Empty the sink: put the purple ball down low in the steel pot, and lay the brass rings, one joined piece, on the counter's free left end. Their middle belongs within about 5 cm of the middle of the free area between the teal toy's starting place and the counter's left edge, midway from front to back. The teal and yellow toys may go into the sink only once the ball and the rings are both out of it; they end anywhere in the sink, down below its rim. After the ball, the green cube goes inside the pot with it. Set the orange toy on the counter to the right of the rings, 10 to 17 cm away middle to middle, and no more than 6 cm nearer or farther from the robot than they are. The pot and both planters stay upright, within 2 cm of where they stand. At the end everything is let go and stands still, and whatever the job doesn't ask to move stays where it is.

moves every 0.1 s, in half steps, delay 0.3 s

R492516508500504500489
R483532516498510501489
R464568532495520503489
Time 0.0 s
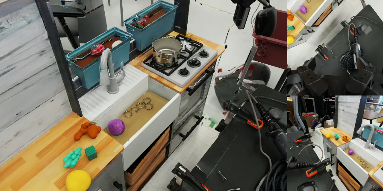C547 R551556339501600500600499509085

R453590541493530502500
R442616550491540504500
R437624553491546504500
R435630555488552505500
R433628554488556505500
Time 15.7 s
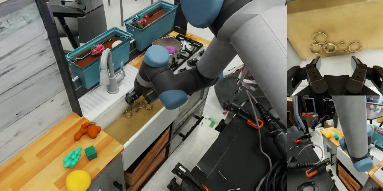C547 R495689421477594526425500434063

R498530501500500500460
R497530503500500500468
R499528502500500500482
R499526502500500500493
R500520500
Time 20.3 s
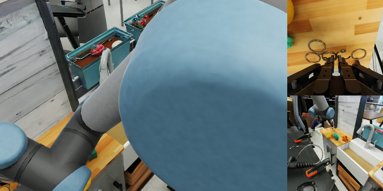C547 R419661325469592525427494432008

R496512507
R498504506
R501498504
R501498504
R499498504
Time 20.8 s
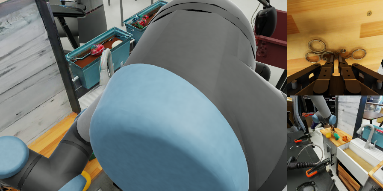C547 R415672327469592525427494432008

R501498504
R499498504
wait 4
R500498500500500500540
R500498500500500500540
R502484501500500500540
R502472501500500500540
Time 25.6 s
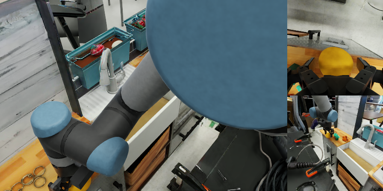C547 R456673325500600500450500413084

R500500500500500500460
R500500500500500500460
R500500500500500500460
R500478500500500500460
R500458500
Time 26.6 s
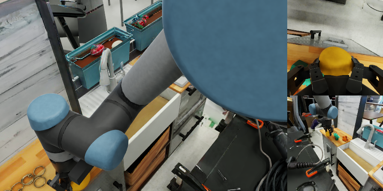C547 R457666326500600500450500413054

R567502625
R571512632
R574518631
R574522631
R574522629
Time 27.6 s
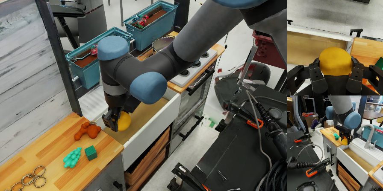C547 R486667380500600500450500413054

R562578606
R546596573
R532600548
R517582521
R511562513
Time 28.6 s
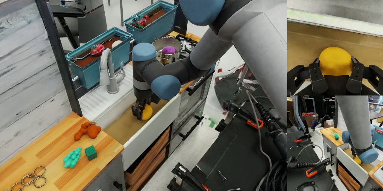C547 R502695407500600499450500413054

R501498504
R501498504
R501498504
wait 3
R501498502500500500530
R502498501500500500530
R500498500500500500530
R500498500500500500523
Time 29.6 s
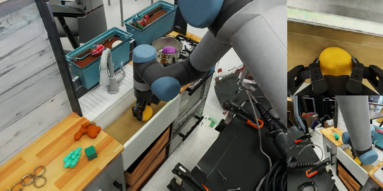C547 R502696408500600500450500413054

R500478500500500500512
R498458499
R493428494500506500500
R489414487500512500500
R463406454500532500500
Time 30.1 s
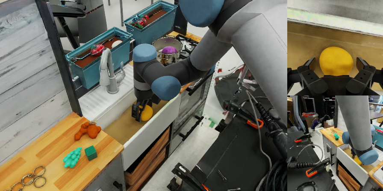C547 R502694408500600499450500413083

R438412425500548500500
R414426399500566500500
R410436392500570500500
R407446387500576500500
R407448385500580500500
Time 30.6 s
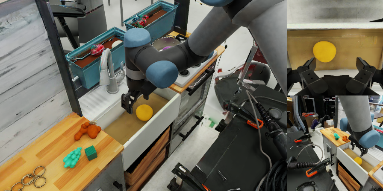C547 R495676399500600500432500427083

R407450387500584500500
R409450387500582500500
R405448386500580500500
R403446386500578500500
R404454390500572500500
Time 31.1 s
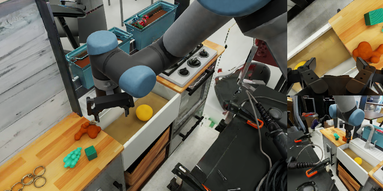C547 R474663375500600500402500481083

R407464393500564500500
R426494415500548500500
R444520433500536500500
R473538463500520500500
R487538480500510500500
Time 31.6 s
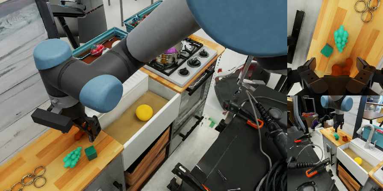C547 R453654351500600500407500537083

R498526493
R500516494
R499506496
R499506496
R499506496
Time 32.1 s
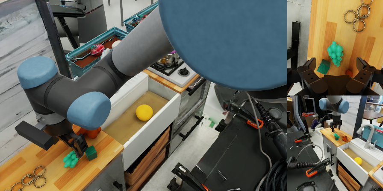C547 R448659345500600500413500549083

R502506494
R501504496
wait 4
R500520500500498500485
R501538502500494500485
R501560502500494500486
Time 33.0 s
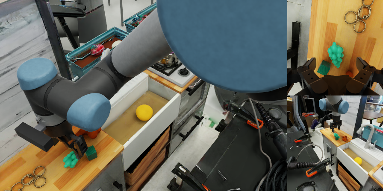C547 R447660344500600500413500549083

R501566502
R499554502
R499536504
R499514504
R499506504
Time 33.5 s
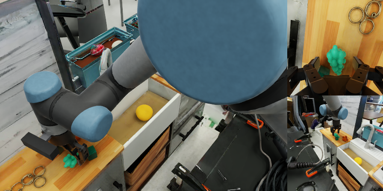C547 R448670344500600500412500547068

hold
hold
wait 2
R499500502500500500460
R499500502500500500460
R499500502500500500460
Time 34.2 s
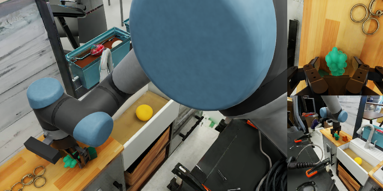C547 R448674344500600500411500547068

R499500502500500500460
R500500500500500500460
R502500501500500500460
R502500501500500500460
R502500501500500500461
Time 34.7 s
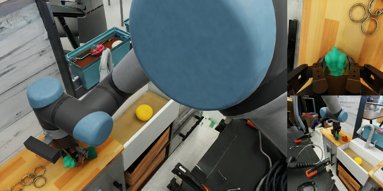C547 R448673344500600500411500546040

R501500498500500500462
R501500498500500500462
R501478498
R500458500
R509436511500494500490
R519430522500490500490
R551444556500476500490
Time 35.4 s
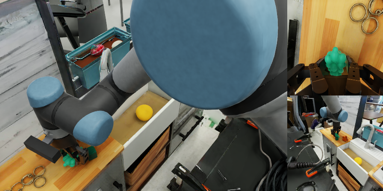C547 R448672344500600500411500547038

R577462582500468500490
R598486604500458500490
R599496608500454500490
R600512611502448501490
R600518611502446501490
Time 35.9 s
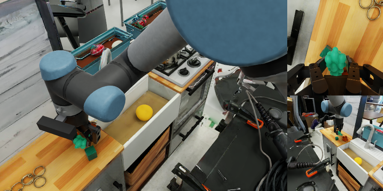C547 R458661355501600499405501532038

R592548600501448502490
R583578590500450500490
R556618559500454500490
R535636537500456500490
R513626514500468500490
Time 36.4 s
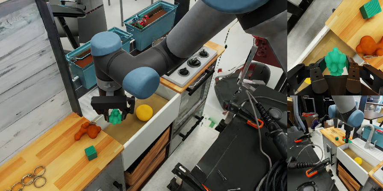C547 R480667379500600500400500492038

R505606505500476500490
R498568501500490500490
R498546499
R498516501
R498506499
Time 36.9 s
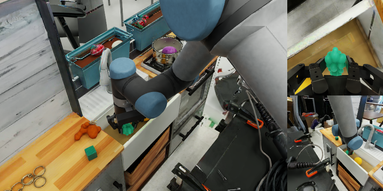C547 R487695385500600500407500464038

R498500501
hold
R498500501500500500540
R498498501500500500540
R499482502500500500540
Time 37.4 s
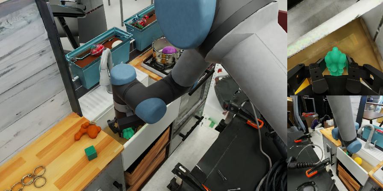C547 R487697385500600500406500465038

R500464500500500500540
R499426498500510500528
R498398493500518500517
R483378470500542500506
R471376448500556500500
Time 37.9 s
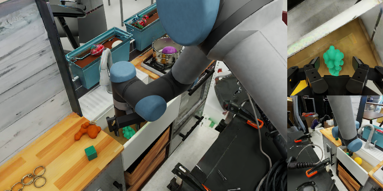C547 R487694385500600500406500465073

R451380428500574500500
R442384424500578500500
R420396443502580501500
R407402462502578501500
R399424489502566501500
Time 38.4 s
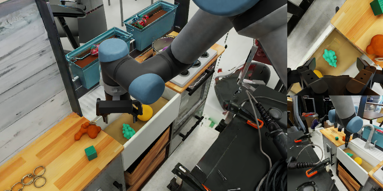C547 R479666375501600499401501511085

R403442498500554500500
R424486504500536500500
R446520501500528500500
R475538499500516500500
R488534499500510500500
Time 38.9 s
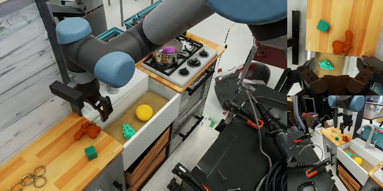C547 R461651371501600500416500555085

R499518498
R499508498
hold
hold
hold
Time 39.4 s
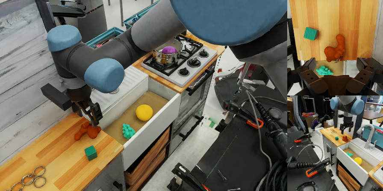C547 R456657371501600500423501564085

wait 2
R501516498
R501532498500504500500
R502556499
R502566499
R500568500
R500562500
R500546500
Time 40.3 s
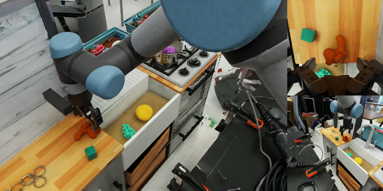C547 R456663371501600500424500565085

R500534500
R499516502
R500508500
hold
hold
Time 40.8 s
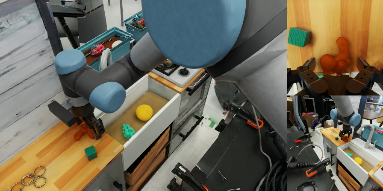C547 R456674371501600500424501565085

R500502500500500500460
R500502500500500500460
R500502500500500500460
R500500500500500500460
R500500500500500500460
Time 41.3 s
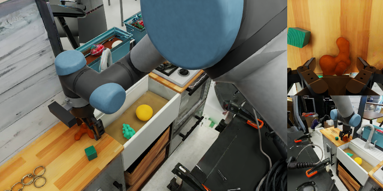C547 R456675371501600500424501565077

R500502500500500500460
R500500500500500500460
R500486500500500500460
R500470500
R487464488
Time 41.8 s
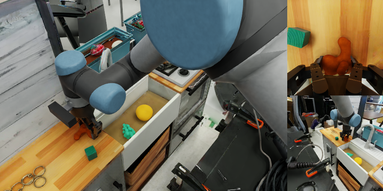C547 R456675371501600500424500565050

R472466475
R443476451
R425480435
R419492432
R428502438
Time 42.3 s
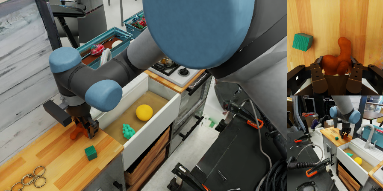C547 R453670368501600500424501565050

R455518460
R475526477
R493528494
R495524496
R498514499
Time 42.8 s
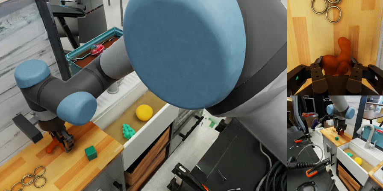C547 R439670355501600500424500565050

R498506499
hold
hold
hold
hold
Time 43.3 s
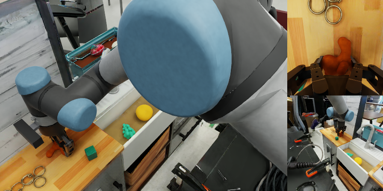C547 R438674355501600500424501565050

R500500500500500500526
R500500500500500500526
R500500500500500500526
R500498500500500500521
R500482500500500500510
R500464500
R506442500500486500500
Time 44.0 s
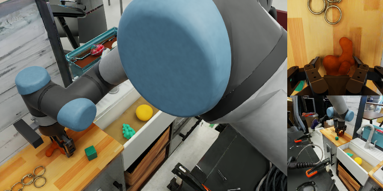C547 R438674355501600500424500565071

R511432497499472502500
R533440493499440502500
R548456493499422502500
R558472491500410500500
R554478494502412501500
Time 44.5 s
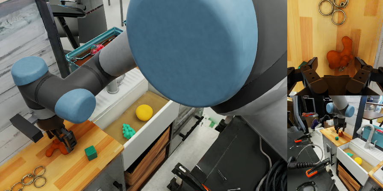C547 R439665354500600500417501555076

R554484492502414501500
R555486495502414501500
R560486494500420500500
R562486494500422500500
R545496496499448502500
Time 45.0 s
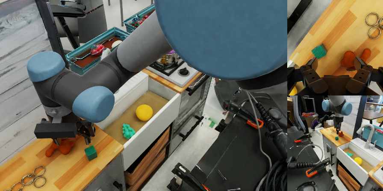C547 R451661351501600500401501490076

R527504499501470502500
R509504505502494501500
R507500504
R503498503
R504498501
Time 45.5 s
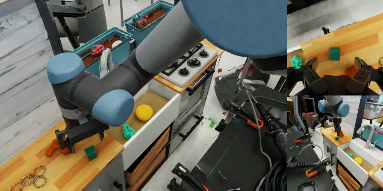C547 R461661349500600500415500448076

R504498501
hold
R501498502
hold
hold
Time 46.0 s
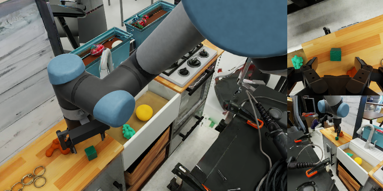C547 R461661349501600500415501448076

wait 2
R498516501499502502480
R497532503499504502480
R497548503500504500480
R499552502500502500494
R500546500
R499536498
R499520498
